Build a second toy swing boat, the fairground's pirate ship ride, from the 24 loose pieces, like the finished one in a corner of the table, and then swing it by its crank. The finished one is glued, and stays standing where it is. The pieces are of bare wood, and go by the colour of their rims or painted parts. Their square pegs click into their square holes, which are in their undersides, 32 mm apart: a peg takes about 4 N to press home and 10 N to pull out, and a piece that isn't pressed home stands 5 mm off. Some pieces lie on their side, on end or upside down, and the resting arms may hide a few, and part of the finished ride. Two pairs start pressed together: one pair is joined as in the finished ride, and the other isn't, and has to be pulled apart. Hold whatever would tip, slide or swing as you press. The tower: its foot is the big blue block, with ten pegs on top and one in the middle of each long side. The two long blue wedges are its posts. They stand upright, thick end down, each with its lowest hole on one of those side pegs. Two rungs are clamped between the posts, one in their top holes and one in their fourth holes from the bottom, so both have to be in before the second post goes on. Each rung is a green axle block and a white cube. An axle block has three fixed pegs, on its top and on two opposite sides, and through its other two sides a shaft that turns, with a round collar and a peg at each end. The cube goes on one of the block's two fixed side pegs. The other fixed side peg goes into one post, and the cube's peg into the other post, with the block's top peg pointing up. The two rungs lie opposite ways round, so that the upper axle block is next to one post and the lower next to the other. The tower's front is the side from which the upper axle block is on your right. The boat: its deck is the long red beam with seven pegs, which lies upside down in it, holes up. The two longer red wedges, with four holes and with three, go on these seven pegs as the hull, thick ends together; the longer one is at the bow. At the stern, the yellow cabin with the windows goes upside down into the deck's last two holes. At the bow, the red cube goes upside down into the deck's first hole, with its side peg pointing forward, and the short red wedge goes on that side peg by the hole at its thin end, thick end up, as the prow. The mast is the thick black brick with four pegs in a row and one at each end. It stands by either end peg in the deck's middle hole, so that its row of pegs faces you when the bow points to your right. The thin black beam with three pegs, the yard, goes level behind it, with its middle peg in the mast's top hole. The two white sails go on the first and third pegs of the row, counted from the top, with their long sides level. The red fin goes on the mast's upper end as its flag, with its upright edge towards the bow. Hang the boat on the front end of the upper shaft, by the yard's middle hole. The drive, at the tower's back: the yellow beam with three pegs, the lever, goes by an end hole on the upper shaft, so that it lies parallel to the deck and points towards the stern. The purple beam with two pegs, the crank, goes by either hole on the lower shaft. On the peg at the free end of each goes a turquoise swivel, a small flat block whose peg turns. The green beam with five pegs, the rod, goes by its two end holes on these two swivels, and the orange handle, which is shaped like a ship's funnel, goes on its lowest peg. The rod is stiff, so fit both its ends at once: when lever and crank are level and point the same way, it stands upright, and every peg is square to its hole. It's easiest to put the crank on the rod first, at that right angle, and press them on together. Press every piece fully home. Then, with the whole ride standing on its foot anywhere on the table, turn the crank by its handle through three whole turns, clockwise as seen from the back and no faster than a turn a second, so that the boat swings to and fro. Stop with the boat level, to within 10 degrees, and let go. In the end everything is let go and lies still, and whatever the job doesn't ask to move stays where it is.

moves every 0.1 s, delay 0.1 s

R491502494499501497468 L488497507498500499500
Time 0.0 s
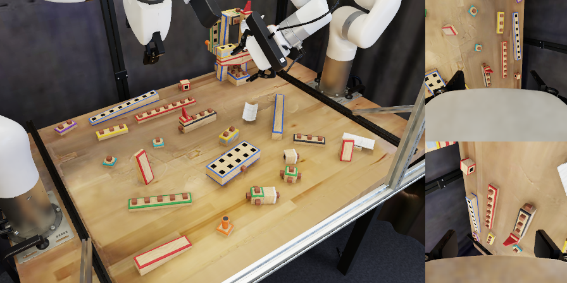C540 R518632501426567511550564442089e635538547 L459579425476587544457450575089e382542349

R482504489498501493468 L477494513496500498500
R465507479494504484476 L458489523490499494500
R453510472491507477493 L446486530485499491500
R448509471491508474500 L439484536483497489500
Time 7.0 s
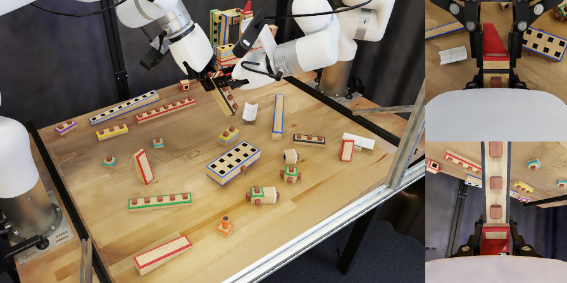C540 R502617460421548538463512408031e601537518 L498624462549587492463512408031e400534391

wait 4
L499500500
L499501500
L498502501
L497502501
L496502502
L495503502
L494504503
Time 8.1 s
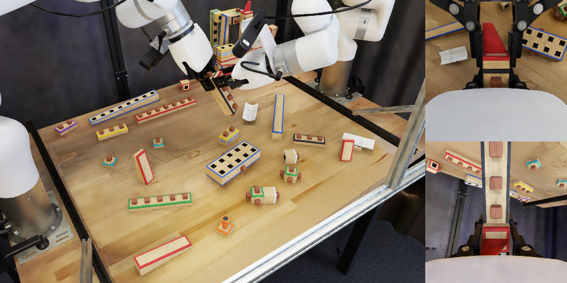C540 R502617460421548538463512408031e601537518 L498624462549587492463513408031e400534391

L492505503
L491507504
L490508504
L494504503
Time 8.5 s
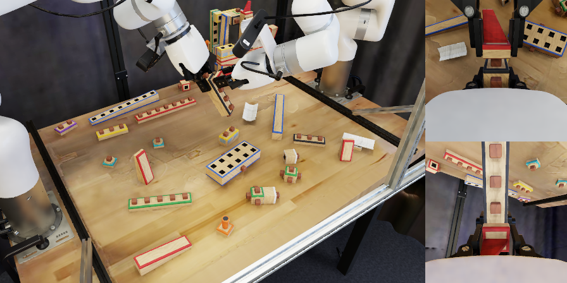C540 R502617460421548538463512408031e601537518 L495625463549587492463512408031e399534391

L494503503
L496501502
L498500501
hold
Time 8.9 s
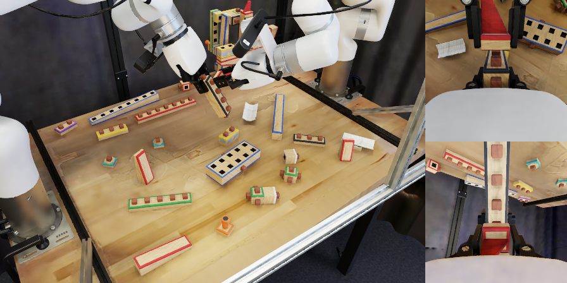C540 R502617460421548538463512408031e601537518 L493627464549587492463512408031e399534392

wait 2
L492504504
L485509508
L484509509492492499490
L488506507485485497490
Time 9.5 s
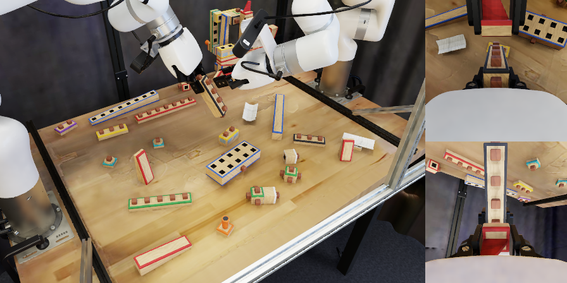C540 R502617460421548538463512408031e601537518 L491628466549587492463513408031e399534392

L491503507477479495490
L493501506470475494490
L494501508467474496490
L494501507466475497490
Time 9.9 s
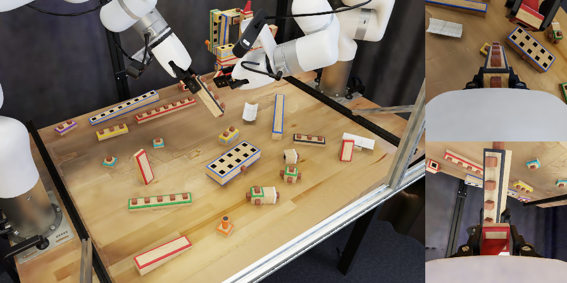C540 R502617460421548538463512408031e601537518 L487629467560576477496474403031e399535398

L495501507465477498490
L494501507464478499490
L495501507463480501490
L495501505462482502490
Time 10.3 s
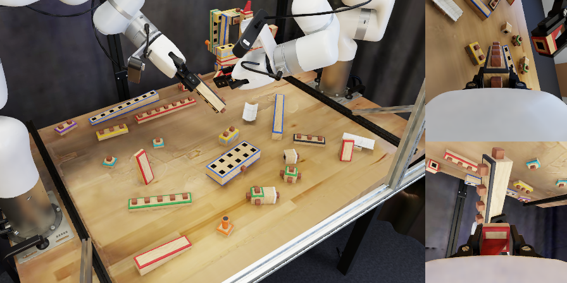C540 R502617460421548538463512408031e601537518 L485629469571561465522433429031e398538407

L495501506462484502490
L495501506461486503490
R507496497 L495501506460488505490
R514492493 L495501506460490505490
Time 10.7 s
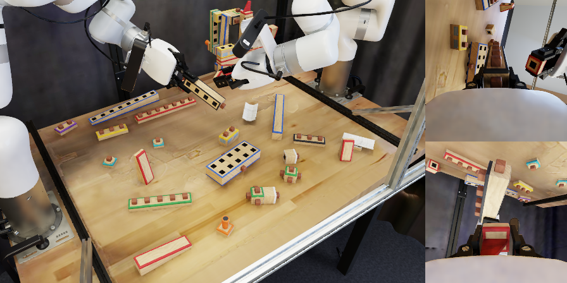C540 R502617460421548538463512408031e601537517 L483629470580537452539408494031e397544421

R515502489508500504490 L495501507460493506490
R513513489516501508490 L494502506459495507490
R512527487524502510490 L494502507461497507490
R509529488527503513490 L494502507462498507490
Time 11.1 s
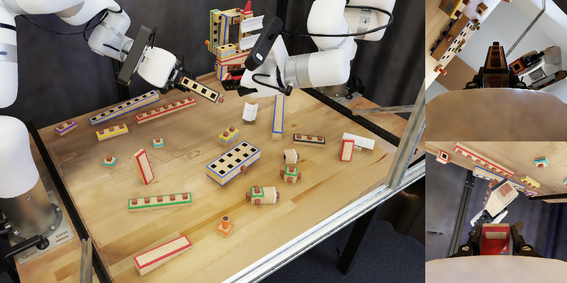C540 R507617458419538545460520411031e601539512 L482628472582515445545423546031e396552431

R504529491524503511490 L495502507471499505490
R500526494519503509490 L495502505480501503490
R489514503509502505490 L498501503490501501490
R482508509 L500501502
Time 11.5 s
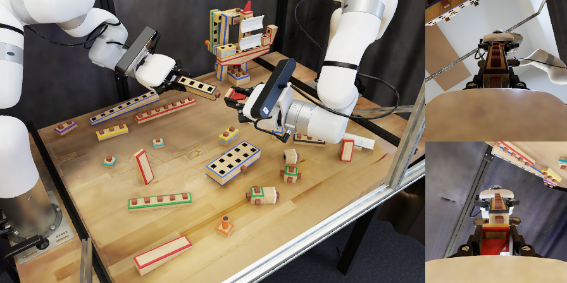C540 R509628455418506557451542424031e598553490 L479629474582496443550456575031e394560440

R486499510
R496500505
hold
hold
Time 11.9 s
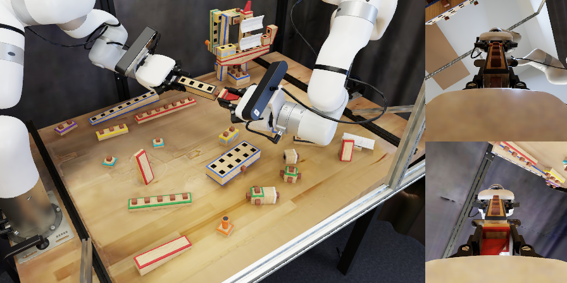C540 R505629457418505557450543425031e596555489 L479629474582495443550457575031e394561440

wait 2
R499500501
R498499503501500500490
R496500504
R494500505
R495500505
R497500504
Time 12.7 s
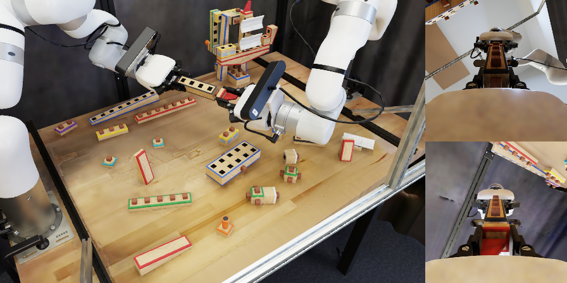C540 R503629458418505557450543425031e596554489 L479629474582495443550457575031e394561440

R498500503
R498500503
R498500503
R499500502
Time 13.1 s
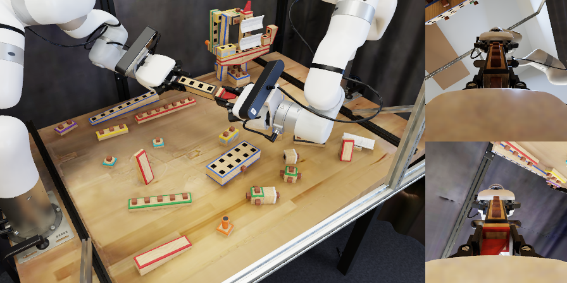C540 R503629459418505557450543425031e596554490 L479629474582495443550457575031e394561440

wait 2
R498500502
R496500503
R495500504
R496500504
R496500505
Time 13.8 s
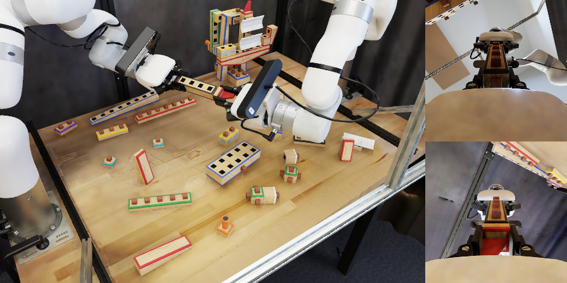C540 R502629460418505557450543425031e595554490 L479629474582495443550457575031e394561440

R496500505
R496500505
R496500505
R496500506
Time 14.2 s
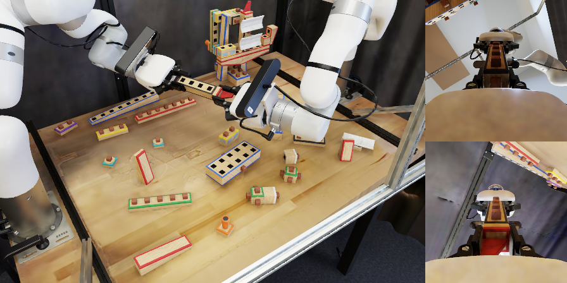C540 R501629461418505557451543424031e595554490 L479629475582496443550457575031e394561440

R496500506
R496500505 L501500498
R497500505 L501500498
R498500504 L502499498
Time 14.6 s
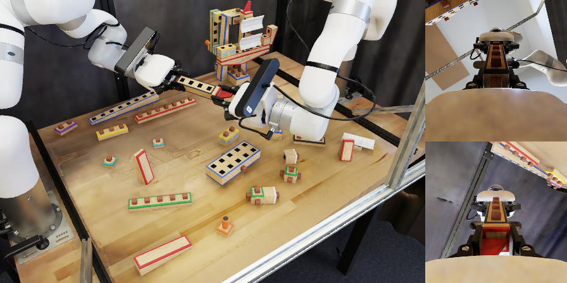C540 R500629461418505556451543424031e595554491 L479629475582496443550457575031e394561440

R498499504 L502499498
R498499504 L501500498
R498500504 L501500498
R498500504 L502499498
R498500504 L502499498
R496500503501501501490 L501500498
R495500503 L501500498
R495500504 L502499498
R496499505 L502499498
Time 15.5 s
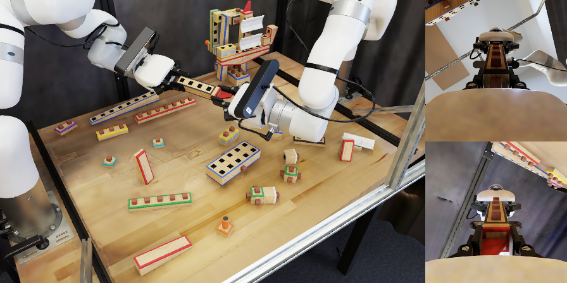C540 R500630461418504556451543425031e595554490 L479629475582496443550457575031e394561440

R496499505 L502499498
R496499505 L503499498
R496499504 L503499498
R496499504 L503499498
R496499505 L503499498
R496499505 L503499498
R496499504 L503499498
R496499504 L503498498
R500498501 L503498498
R503497497499501499490 L503499498
R502498498 L502499498
L501499498
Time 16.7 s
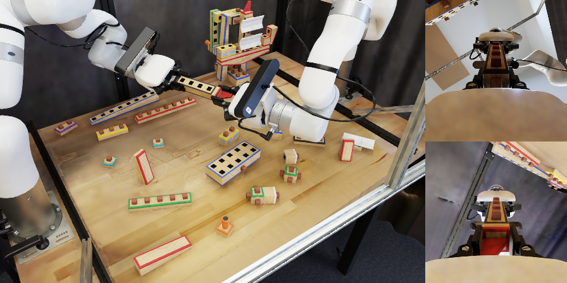C540 R500629461418505557450543425031e595554490 L479629475582496443550457575031e394561440

R500500501500500500519
R500500501500500500519
R500500501501500500517
R500499500500500500505
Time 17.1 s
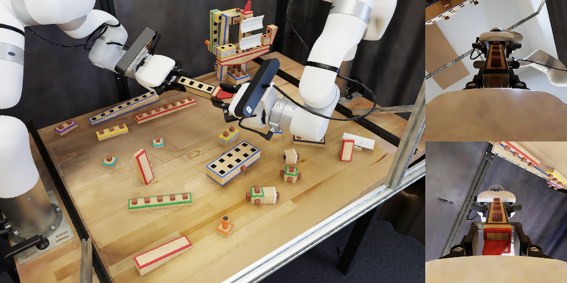C540 R501629461418505557450543425046e595554490 L479629474582495443550457575031e394561440

hold
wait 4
R508500494
R517499488
R526500482
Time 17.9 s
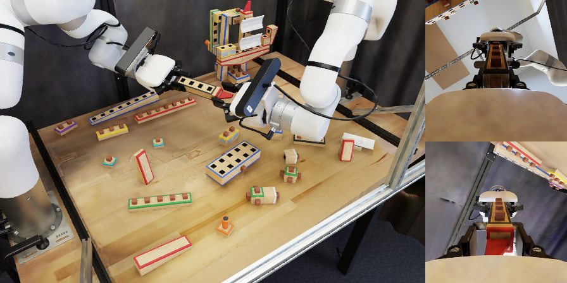C540 R503629461419505558450543425048e596554490 L479629474582495443550457575031e394561440

R530501481498500500500
R525508495486502498521 L493493495
R519512508474504496521 L486485490
R513512523469508495515 L475474484
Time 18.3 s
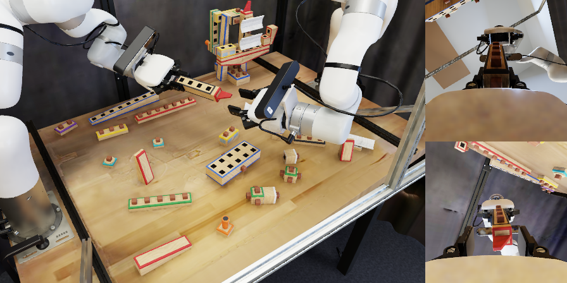C540 R513632457420516558449532420060e598552492 L478627472582495442550457575031e393559438

R512514527468511494500 L468468478
R510514529466516493500 L472473481
R509514528464519492500 L480481486
R509513527466523492500 L490491493
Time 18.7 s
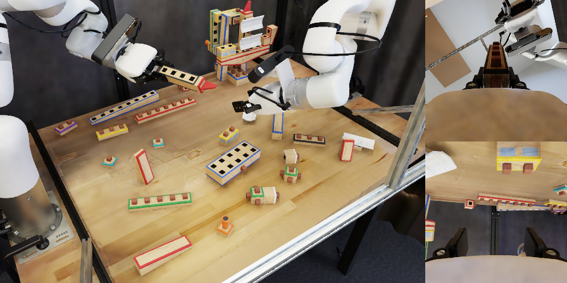C540 R518638465432547556437501422068e598542506 L468616466582495443550456575031e390550429

R509513528469527491500 L496497499
R508513527472530490500
R508513528474532489500
R509514529478533488500
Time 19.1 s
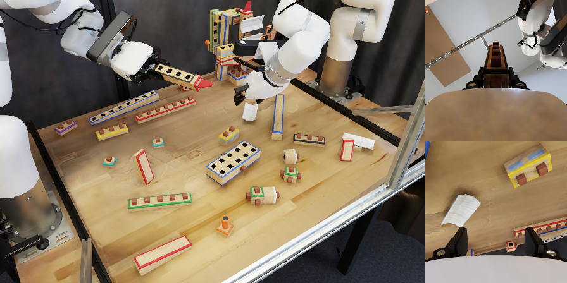C540 R524646476466583543409481464068e599536522 L465614464582495443550457575031e390548427

R510515531481534487500
R510519531486530488500
R509522532491525489500
R507526522496513493500
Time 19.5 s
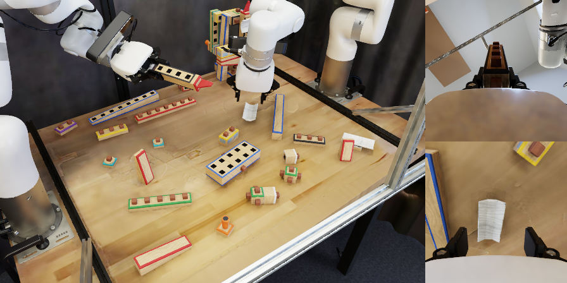C540 R528653487499596528401496513068e599535528 L465614464582495443550457575031e390548427

R502527514500503498500
R503517506
R503506503
hold
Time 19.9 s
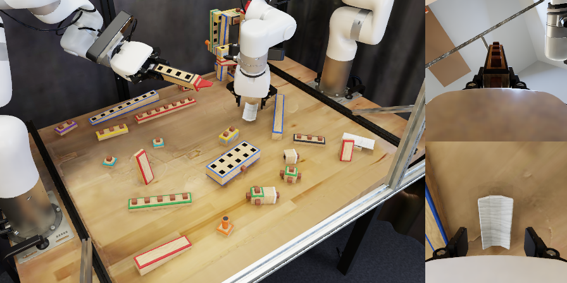C540 R530661492505596526402500520068e597536527 L465614464582495443550457575031e390548427

hold
R500508502
R501515504
R503518506
R502516505
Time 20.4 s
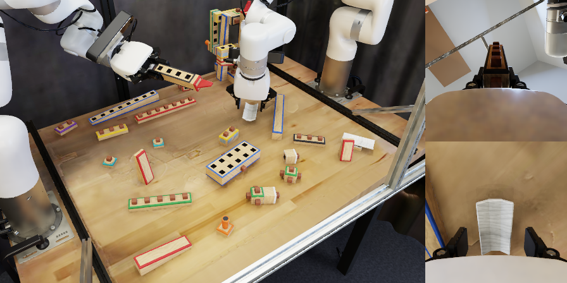C540 R530664493505597525402500519068e596536526 L465614464582495443550457575031e390548427

R501512504
R501508503
R501504501500500500460
R501502501500500500460
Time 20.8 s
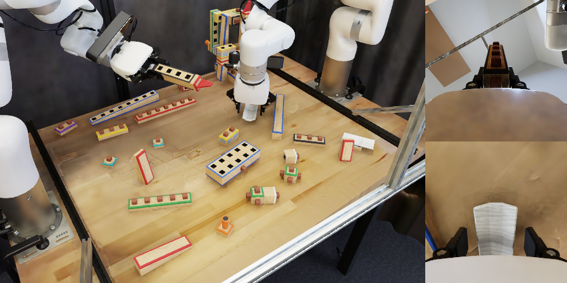C540 R530668494505597526402500519064e594537524 L465614464582495443550457575031e390548427

R500501501500500500460
R500500500500500500460
R500500500500500500460
R500500501500500500460
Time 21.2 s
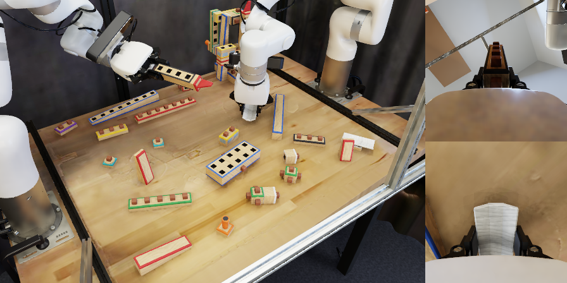C540 R530669494505597525402500519044e594537524 L465614464582495443550457575031e390548427

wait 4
R500491500 L505501499507499499490
R500481500 L510501498513499498490
R495464492498500504490 L514499496522499495490
R491453485498499507490 L517499496530499493490
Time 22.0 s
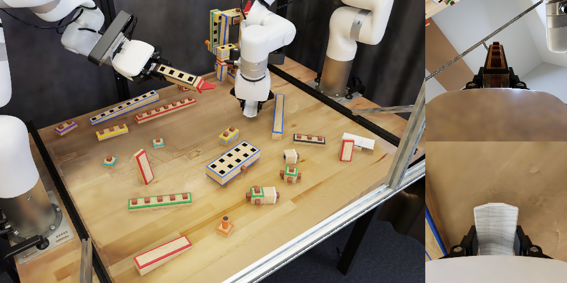C540 R530664495505596526402499520044e597536527 L467615464583502444547444568031e390546424

R485446475496498515490 L517499496533501494490
R482444468494498521490 L516499495533502494490
R484444467493497524490 L514499496533504494490
R484445468494496527490 L514499496533505495490
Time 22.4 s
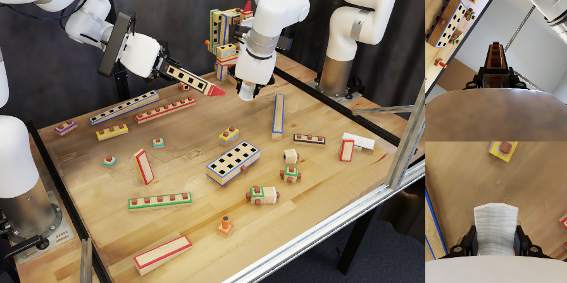C540 R524642485481596521405477519044e606534537 L474615463583520449540414532031e393541415

R486445468494496527490 L514499496533506495490
R486445468494496527490 L513499495533507495490
R486446470495497524490 L513500496533509496490
R487448470495497521490 L513500496533510497490
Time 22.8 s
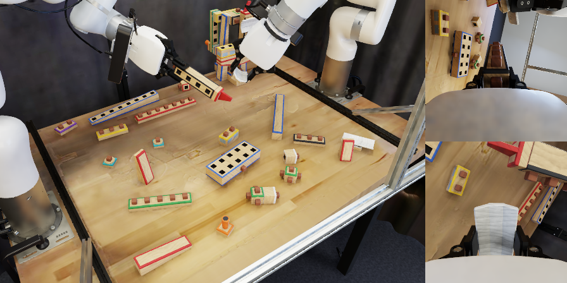C540 R517622474447584513418446519044e614534545 L478615463582536455534407488031e395537406

R486461475496498514490 L514499496533511497490
R487476481498499508490 L514499495532512498490
R484496488499500504490 L515499495531513499490
R484509492 L515499495531514500490
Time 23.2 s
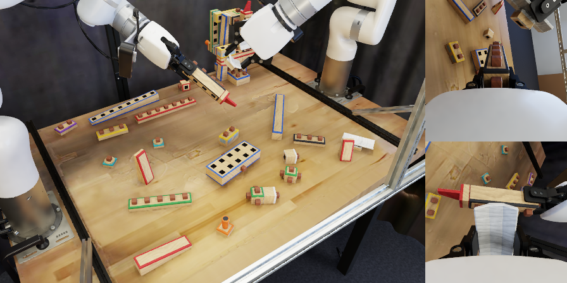C540 R510606464429570507432430520044e615534544 L484615462576555466523428435031e396535395

R490510498 L517499495531516500490
R496503500 L518499494530516501490
L516499495521512501490
L514499494514509501490
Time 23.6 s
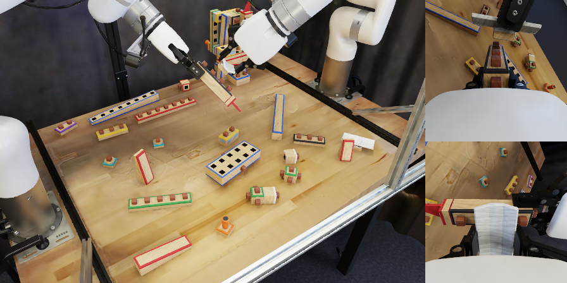C540 R507608463429570507432430520044e613534541 L490615461570568477506463407031e397534389

L507500498507505501490
L503499497
hold
hold
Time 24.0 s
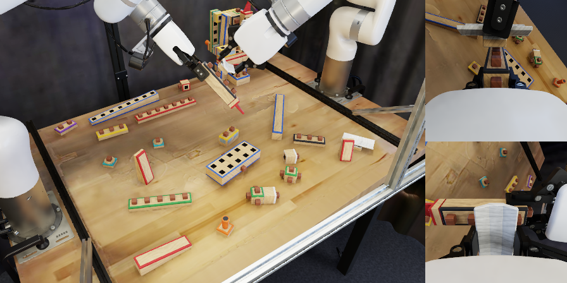C540 R507608463429570507432430520044e613534541 L493615460568571479500472404031e397534387

hold
R500501498
R499503497501501500490
R498504497
R498503497
R498502499
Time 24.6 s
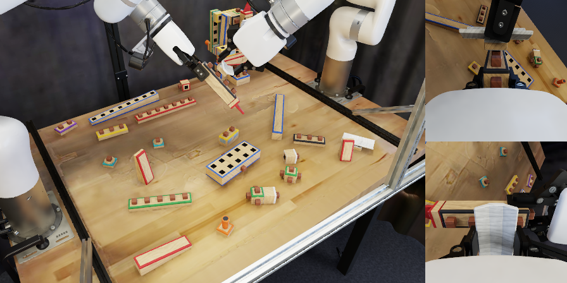C540 R506609462429570509432429520044e612534539 L493615460568571479500472404031e397534387

R498502500
R498503500
R498503500
hold
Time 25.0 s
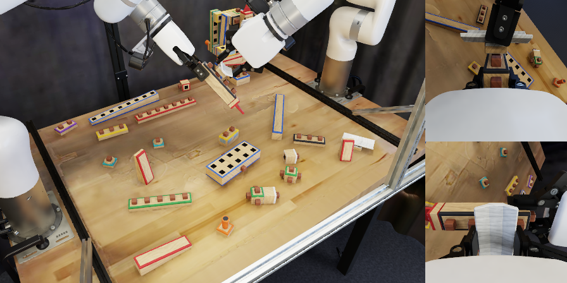C540 R505610462429570508432429520044e611534538 L493615460568571479500472404031e397534387

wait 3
R499501500
R497502500
R497503500
R497503501
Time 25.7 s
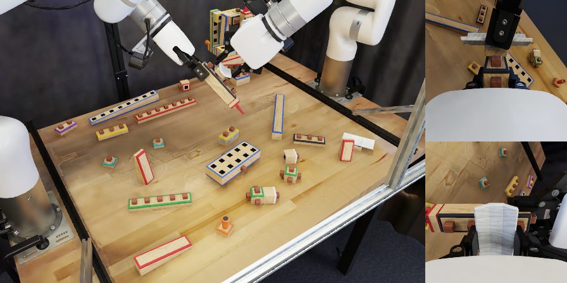C540 R505611461429570508432429520044e610534538 L493615460568571479500472404031e397534387

R497503501
R497503500
R497503500
R498504501499500500490
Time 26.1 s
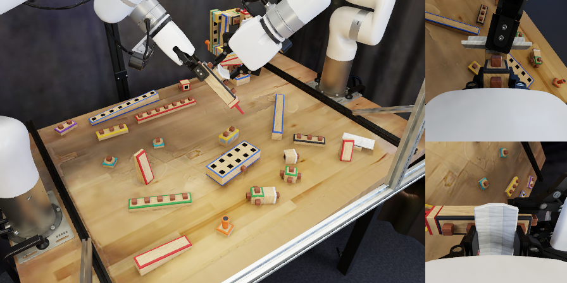C540 R504612461429570508432429520044e610534537 L493616460568571479500472404031e397534387

R498504501
R498503502 L501498501
R498502502 L501498501
R498502502 L501498501
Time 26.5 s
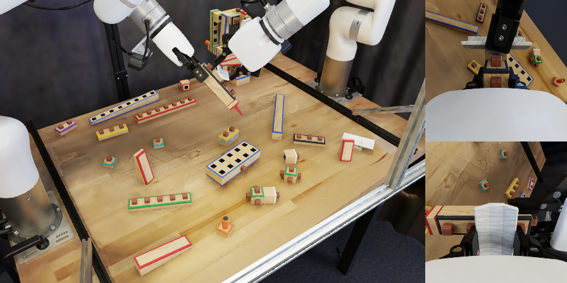C540 R503613461429570507432429521044e609534537 L492616460567571479500471404031e397534387

R499502502 L502498501
R499502502 L502497501
R499501502 L502497501
R499501502 L502497501
R499501502 L502497501
R499501502 L502497501
R501498502501501499490 L502497501
R502495502502500498490 L502497501
R501496500 L502498500501500499518
L501499500501500499518
L500500499500500500516
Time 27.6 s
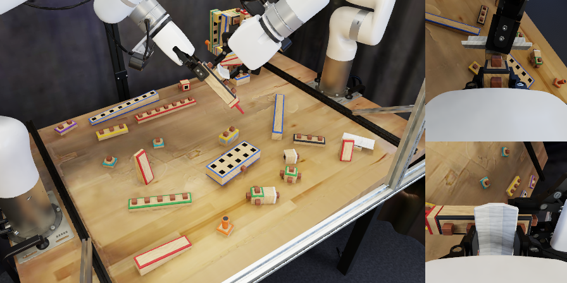C540 R504612462430571509431430520044e609534537 L493615461568570480500472404038e397534387

L499501500500500501505
hold
hold
hold
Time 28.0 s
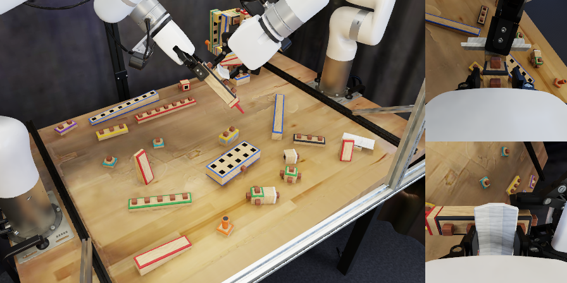C540 R503612462430571509431430520044e609534537 L493615461568571480500473404048e397534386

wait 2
L492492502
L483483504
L469470503
L459462496
R496510505503497497490 L451460484
